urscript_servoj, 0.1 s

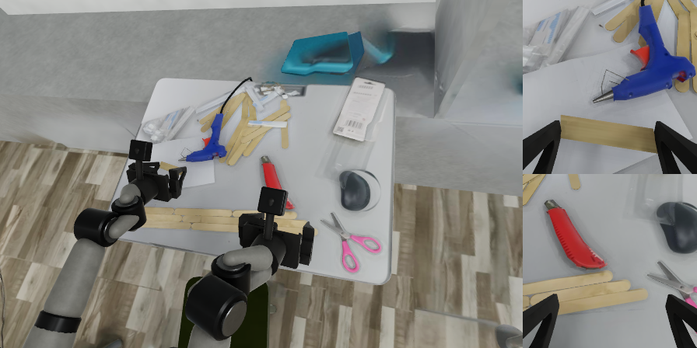R joints -4 -7 6 -114 -22 75 -18, 581 -237 113, 68 -6 -73, -7 -100 1, 89. L joints -19 -25 11 -65 -23 38 -3, 686 75 65, 77 -5 -64, -6 -100 0, 74. Camera 436 -351 729, 35 26 -90, 19 -96 -20
servoj([-0.0656, -0.1185, 0.1077, -1.9831, -0.3881, 1.3031, -0.3103]) # right
rq_move(2) # right
servoj([-0.3244, -0.4324, 0.1839, -1.1430, -0.3940, 0.6590, -0.0494]) # left
rq_move(45) # left

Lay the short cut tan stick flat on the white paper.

rq_move(1) # right
servoj([-0.3515, -0.3876, 0.2172, -1.1044, -0.3862, 0.6290, -0.0888]) # left
rq_move(54) # left
